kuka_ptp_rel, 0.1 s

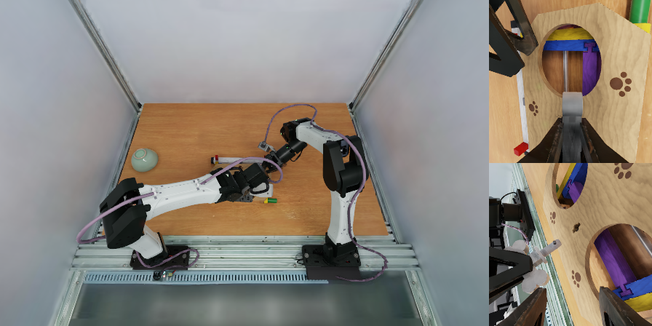R joints 18 121 89 -74 -56 -33, 291 -67 111, -40 74 -53, 45 -35 -82, 39. L joints -61 95 66 -35 -19 38, 234 -11 121, 49 -21 -84, -86 3 -51, 11. Camera -107 4 858, 51 0 -86, 0 -100 0

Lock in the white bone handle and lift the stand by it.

R: PTP_REL {A1 -0.03, A2 -0.33, A3 -0.32, A4 0.45, A5 -0.01, A6 0.30}
R: GRIP(38.2)
L: PTP_REL {A1 2.59, A2 0.17, A3 1.07, A4 -1.76, A5 4.54, A6 0.63}
L: GRIP(0.0)
